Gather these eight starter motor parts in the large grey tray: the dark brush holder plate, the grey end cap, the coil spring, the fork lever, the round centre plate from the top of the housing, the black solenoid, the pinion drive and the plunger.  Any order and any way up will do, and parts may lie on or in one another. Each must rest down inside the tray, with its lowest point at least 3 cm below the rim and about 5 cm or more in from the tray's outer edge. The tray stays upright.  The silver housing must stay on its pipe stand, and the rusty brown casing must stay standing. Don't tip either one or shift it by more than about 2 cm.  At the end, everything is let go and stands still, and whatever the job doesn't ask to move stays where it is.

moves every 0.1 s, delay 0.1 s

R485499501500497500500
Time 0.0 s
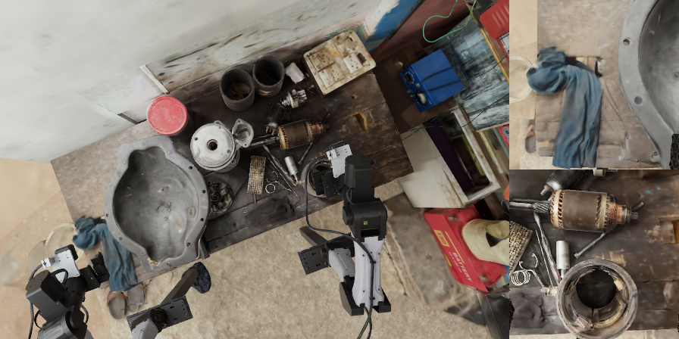C587 R547770267485586548595499531094 L382772204483587545594501535094

R470498501500494500500
R459497502501492500500
R458493504502493500500
R460489506504494500500
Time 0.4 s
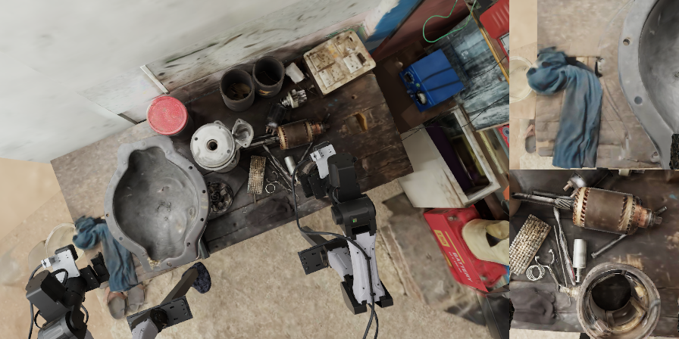C587 R533772266480588543590499543094 L382772204483587545594501535094

R460486508505495501500
R460487508505495501500
R459487508506495502500
R458487508506495502500
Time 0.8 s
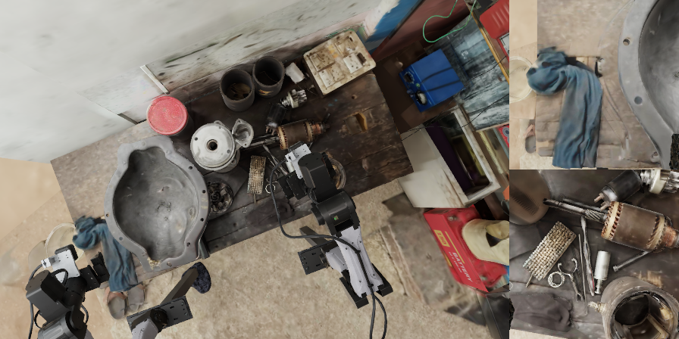C587 R519770266476587542585498552094 L382772204483587545594501535094

R457487507506495502493
R456487508506495502493
R457489507506495502500
R457491507506495502491
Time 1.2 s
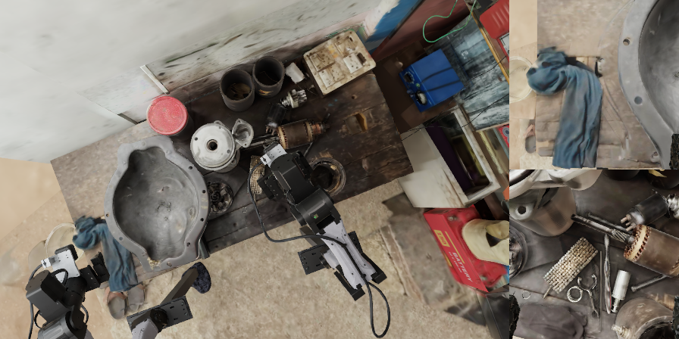C587 R506769267472586542580497559088 L382772204483587545594501535094

R457492507506495502491
R456492507506495502495
R455494507506495502491
R455495507506495502491
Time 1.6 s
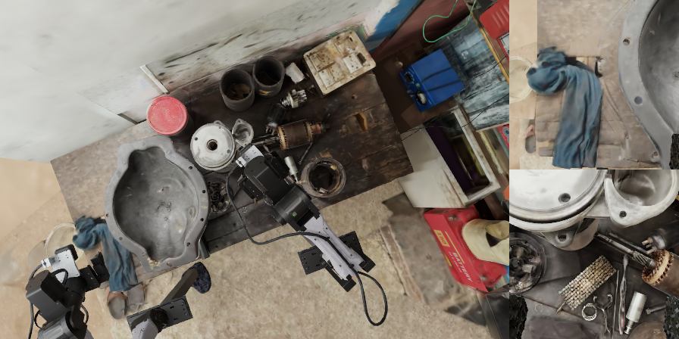C587 R491770267468585541574495567072 L382772204483587545594501535094

R455497507506495502500
R456500508505494502500
R457503508504494501500
R460504508504494501500
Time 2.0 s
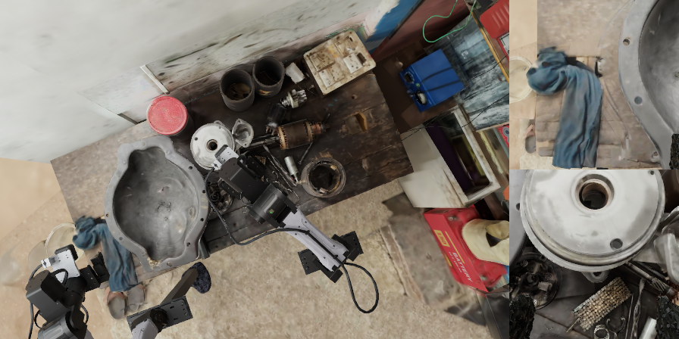C587 R479773267466585540569494572070 L382772204483587545594501535094

R469502507504496501500
R476503506504496501500
R481502508504497501500
R482502509504497501500
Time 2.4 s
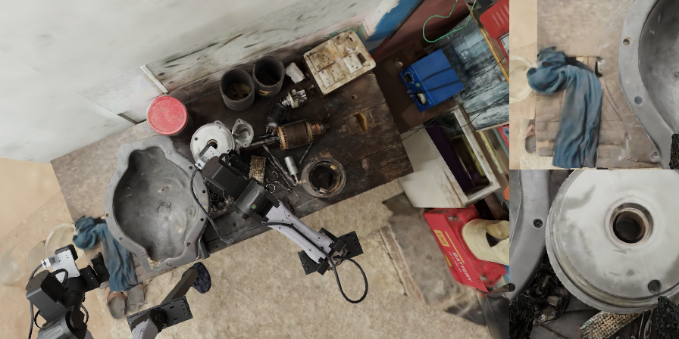C587 R471776268465585538566493575070 L382772204483587545594501535094

R482502509503497501500
R484502507503497501500
R485500506503497502500
R486499504503497502500
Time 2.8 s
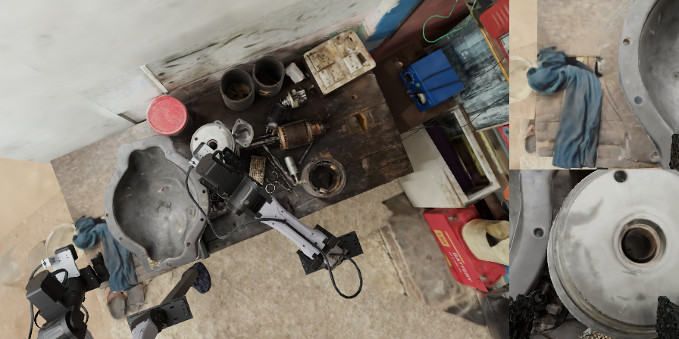C587 R468779269465586538565493576070 L382772204483587545594501535094

R486500504503497502500
R485502505502497501500
R486501505502497501500
R489499504502497502500
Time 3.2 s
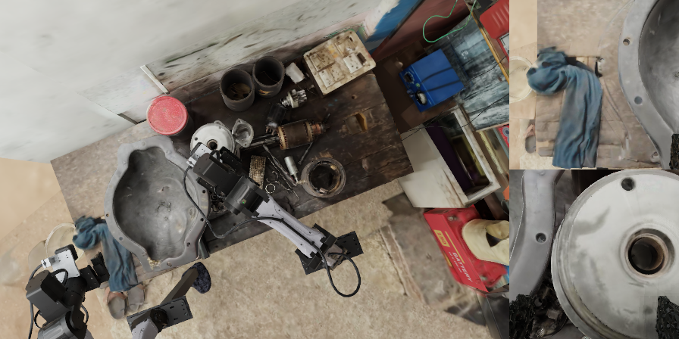C587 R465781270465586538564492577070 L382772204483587545594501535094

R492497502502498502500
R493496501502498502500
R494496500502498502500
R494496500502498502500
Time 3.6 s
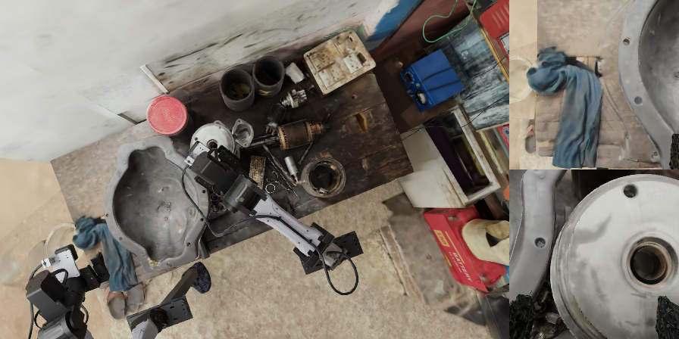C587 R465781271464585538563492577070 L382772204483587545594501535094

R494496500502498502500
R494497500502498501500
R495497500
R496497500
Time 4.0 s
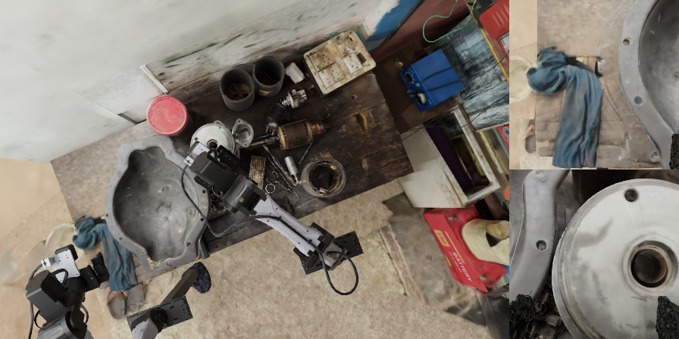C587 R464780271464585538563492577070 L382772204483587545594501535094

R497497501
R497497501
R497497501
R497497501
R497497501
R497497501
R497497501
R498498501
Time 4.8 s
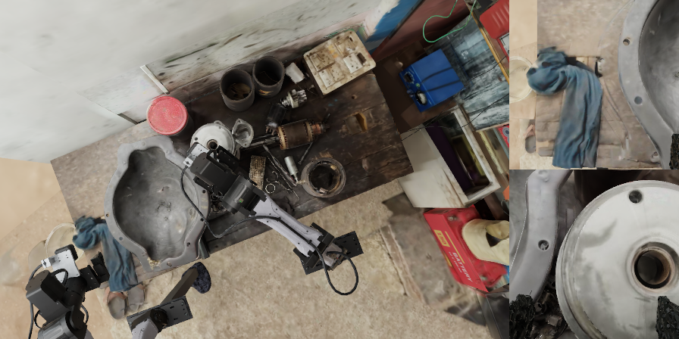C587 R464780270463585538562492578070 L382772204483587545594501535094

R498498501
hold
hold
hold
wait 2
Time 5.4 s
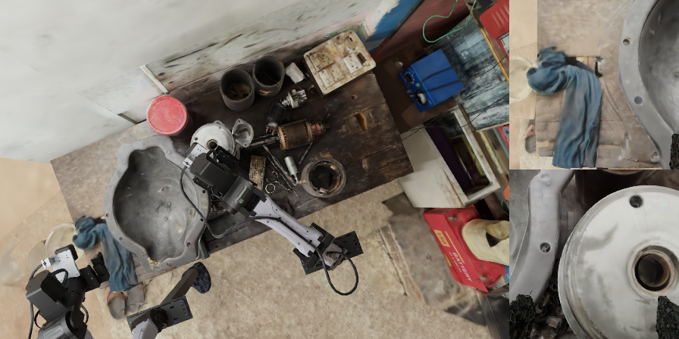C587 R463779270462584539562492578070 L382772204483587545594501535094

R500502501
R500502501
R500502501
R496510507
R492518512499501500500
R490524515
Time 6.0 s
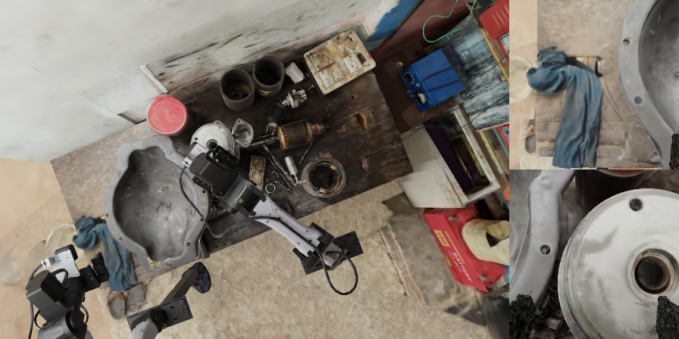C587 R462781272462584539562492578070 L382772204483587545594501535094

R489528514
R491528511
R493526510
R497520507
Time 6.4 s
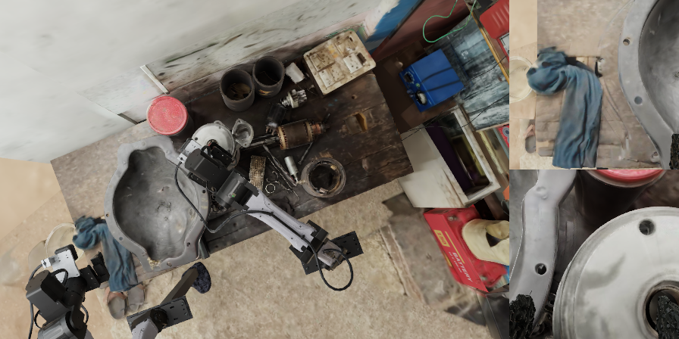C587 R458786274462583540562492578070 L382772204483587545594501535094

R500515504
R501515503498501498460
R503515502497501498460
R502516500496500498460
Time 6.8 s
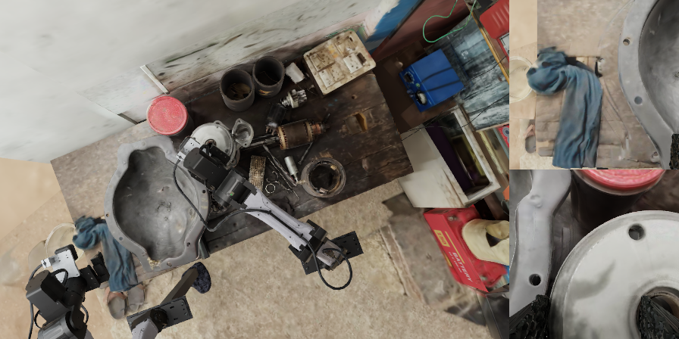C587 R458786276461582542563490577052 L382772204483587545594501535094

R503516499496500497460
R503516499496500497460
R506492496497500498490
R508469493498499499490
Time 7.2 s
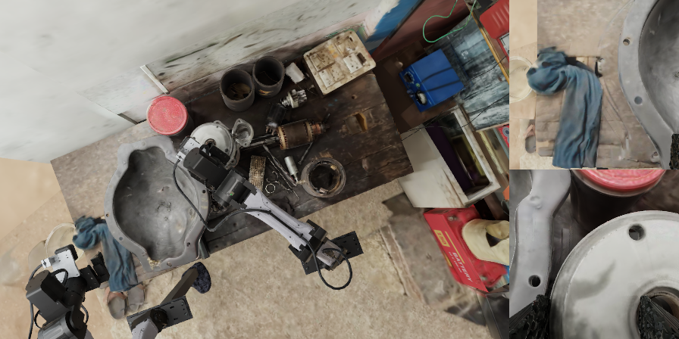C587 R457785276462583541562490578052 L382772204483587545594501535094

R510455490502497503490
R513445487508495508490
R517447483513492510490
R518440481518489512490
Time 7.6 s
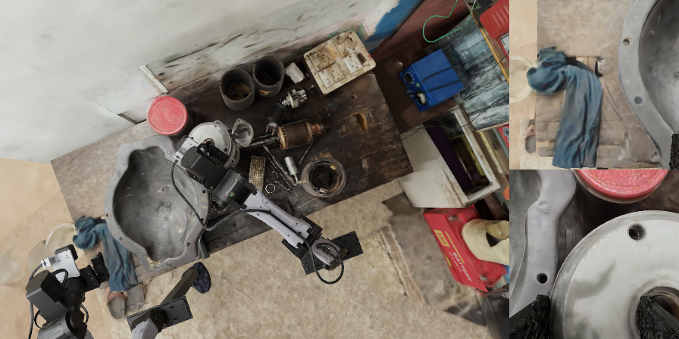C587 R459781274462584540560489579052 L382772204483587545594501535094

R510439486518491514490
R504441495517494515490
R501452503513498513490
R501466504510499510490
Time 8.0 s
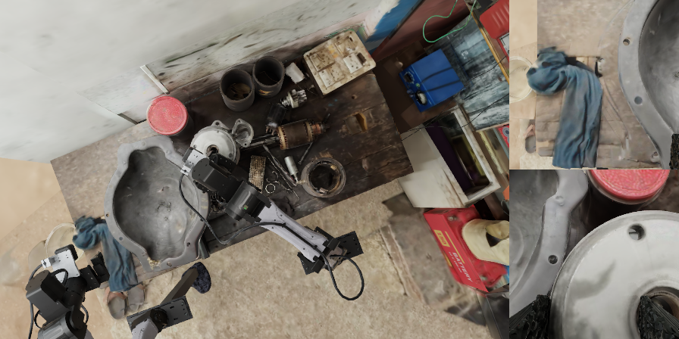C587 R461773270454577543554486583052 L382772204483587545594501535094

R502471503508500508490
R503471502507500508490
R503469502508500508490
R503470502508500508490
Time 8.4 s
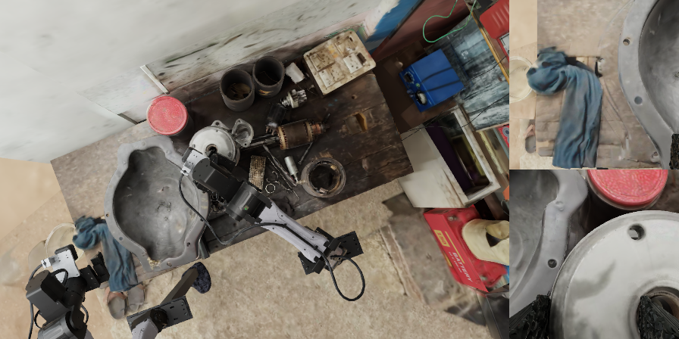C587 R461773270454577543553485583052 L382772204483587545594501535094

R503470502507500508490
R503470502507500508490
R503469502507501509490
R503470502507501509490
R503470502507500509490
R503470502507500509490
R503469502507500509490
R503468502507500509490
R503468502507500509490
R503468502508500509490
R503468502508500509490
R503468502507500509490
R503468502507501509490
R503468502507501509490
R503468502507501509490
R503468502507501509490
R503468502507501509490
R504469502507501508490
R504472501506500507490
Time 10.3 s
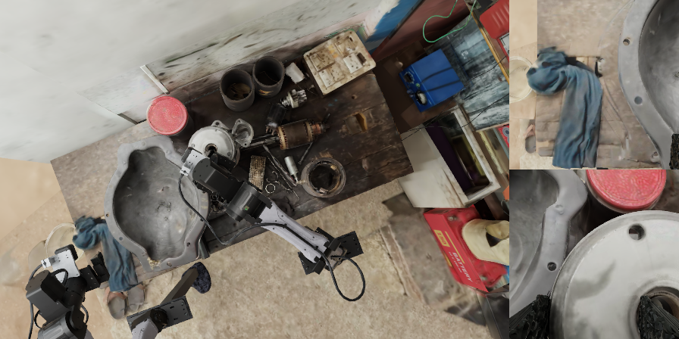C587 R461769270451574546554485583052 L382772204483587545594501535094

R503481501505500505490
R501491501503500502490
R500496502
R501498502
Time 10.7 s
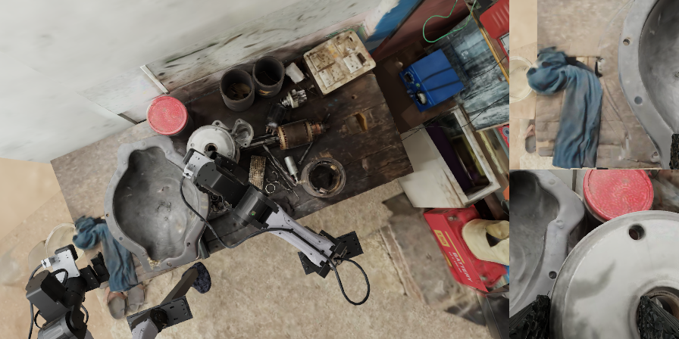C587 R461766270449572547554485583052 L382772204483587545594501535094

R501498502
R489503494503497498490
R477507486504494495490
R468511481505491493490
R462519479505490491490
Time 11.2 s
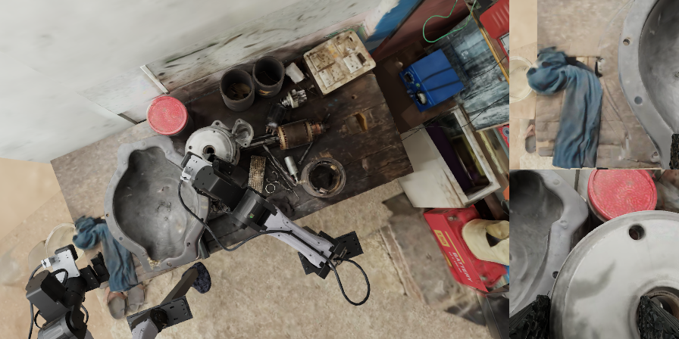C587 R455765264446570546548481585052 L382772204483587545594501535094

R463530482505491489490
R467538485504492487490
R468536484505493488490
R468532482505493490490
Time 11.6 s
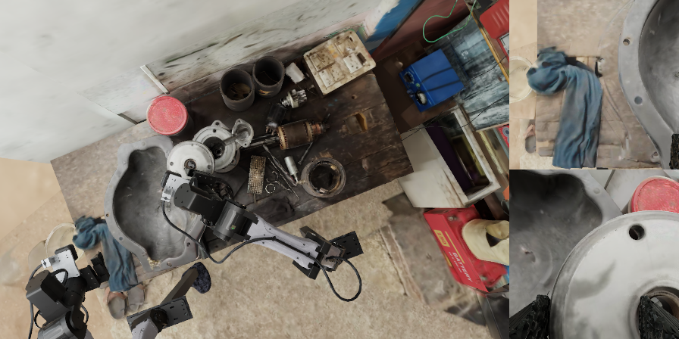C587 R445773256448574543537474589052 L382772204483587545594501535094

R468527480506493491490
R467526480506492492490
R468529481506492492490
R470533482505493491490
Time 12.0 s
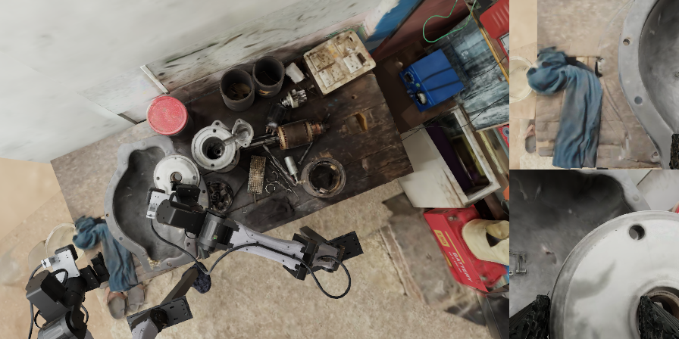C587 R436779247448575541526469591052 L382772204483587545594501535094

R472540487504493490490
R474544490503493490490
R478548492502493490490
R481551495501494491490
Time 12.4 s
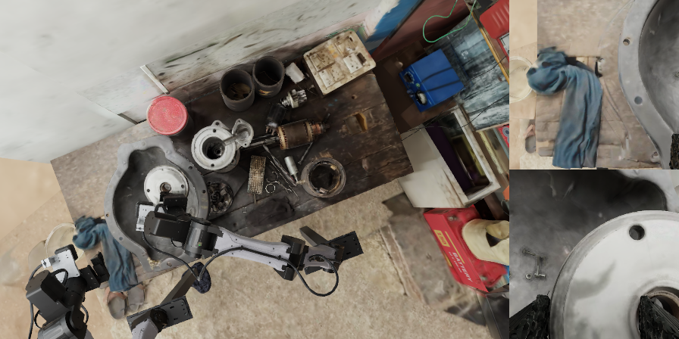C587 R429789242450578538516466593052 L382772204483587545594501535094

R482555497500494491490
R484562497498494490490
R486570497496494489490
R489574497494493488490
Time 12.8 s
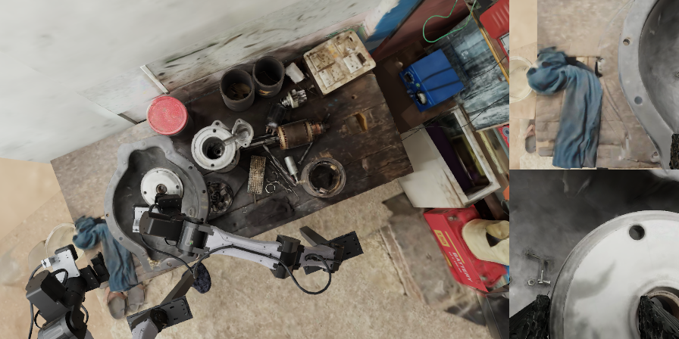C587 R426798242452580536511465593052 L382772204483587545594501535094

R491573497493493488490
R492571498492494490490
R494570498492495492490
R498569499492497493490
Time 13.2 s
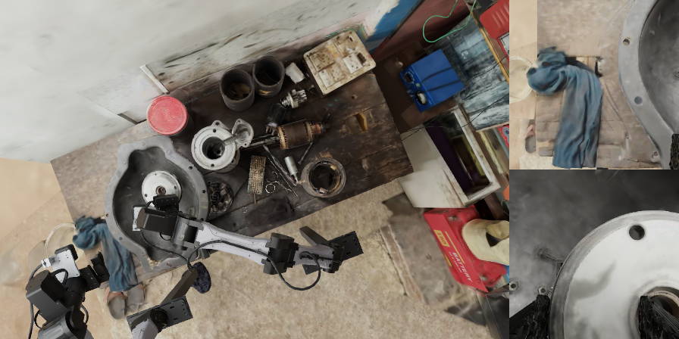C587 R423813240456585528503470595052 L382772204483587545594501535094

R500567502492499494490
R500553503493500495490
R500539504495500496490
R501529503496500496517
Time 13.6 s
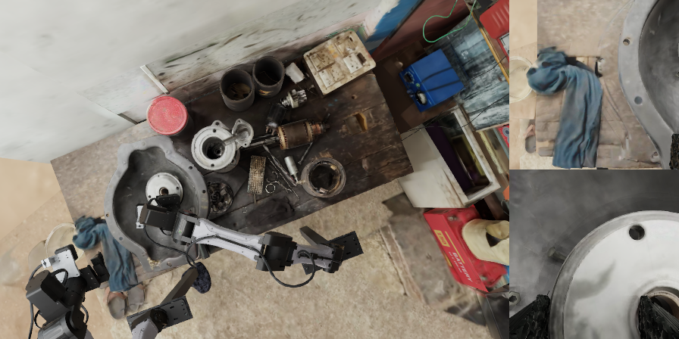C587 R422824239457587524501474597052 L382772204483587545594501535094

R503525502497500496517
R505526502497500495515
R510530500496500492500
R513532499495501490500
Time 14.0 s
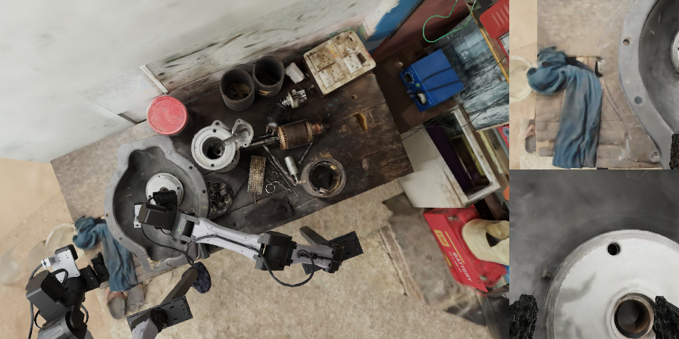C587 R419822240452584525502472596067 L382772204483587545594501535094

R515533499495501489500
R520519497494502489500
R525505495493503489500
R528497493492503489500
R534485496492506490500
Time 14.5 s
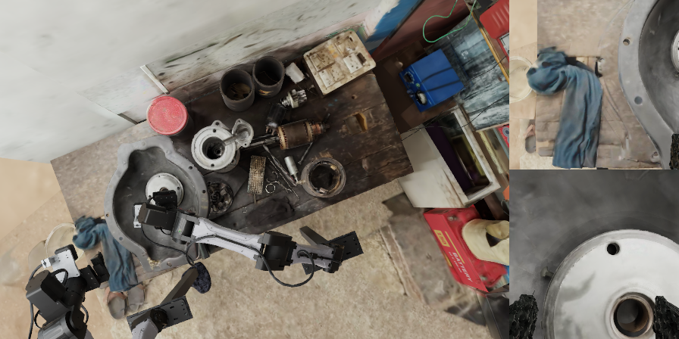C587 R421820240454585525502473596067 L382772204483587545594501535094

R540477499492508491500
R544471502492510492500
R547470505492511494500
R548473506492512494500
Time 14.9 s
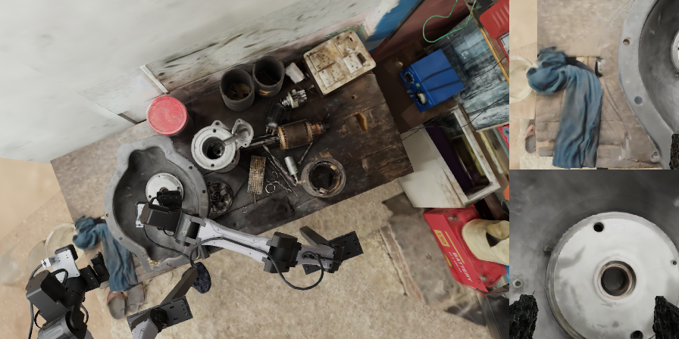C587 R427806242452584526510475596067 L382772204483587545594501535094

R549479505491512493500
R551488504491512490500
R552496504490512489500
R552497504490512489500
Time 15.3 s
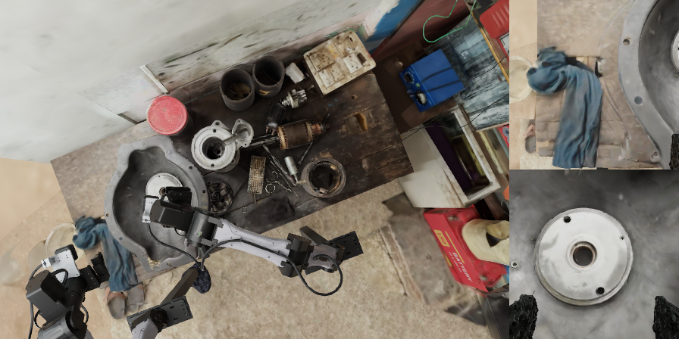C587 R436792245451582529520478595067 L382772204483587545594501535094

R553495506490512490500 L514503503499504504500
R554494506491513490500 L528507505499507509500
R554495506491513490500 L538509506499509512500
R554498507490513490500 L538504505501507514500
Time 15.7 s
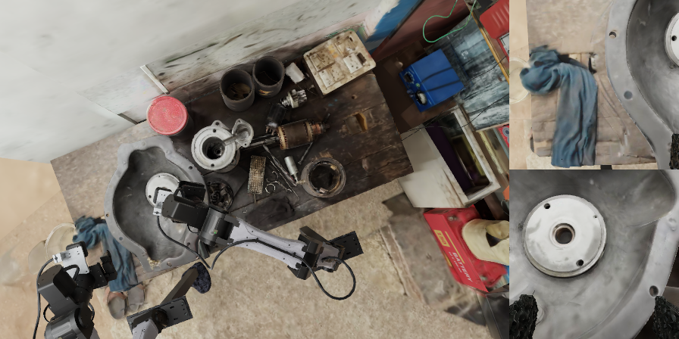C587 R445783248452581532529480594067 L392776206484589544597506523094

R555499508490513491500 L532500506502504516500
R555499509490514492500 L530502507502503516500
R556501509490514492500 L528503507502502516500
R557507508490514492500 L528502506503501516500
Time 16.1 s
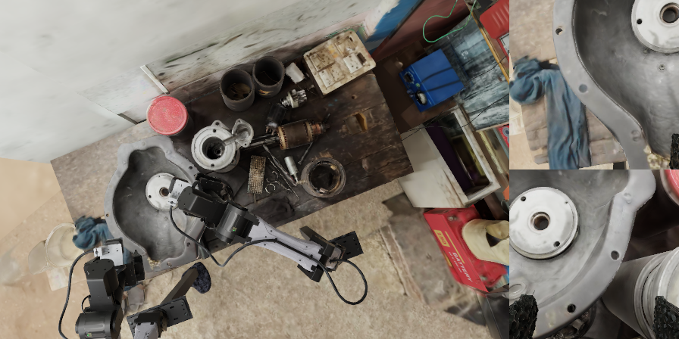C587 R457774254452580537541483590067 L407778208479587545598520508094

R556514509489514491500 L528500506504501515500
R556519510488515491500 L528503507503501515500
R554519511488516492500 L527508508501501514500
R554521509487516493500 L527512508499502514500
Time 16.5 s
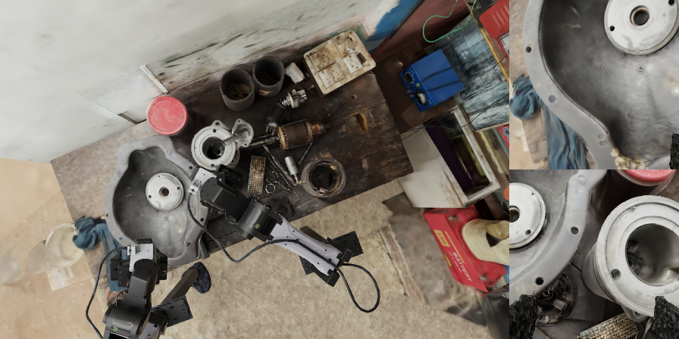C587 R472770261457579543555486582067 L422779210473582550594533497094

R553522510487516493500 L527515507498502514500
R552523510486516494500 L527516507497503514500
R550524510486516494500 L527517506497503513500
R549527510485517494500 L527517506497504513493
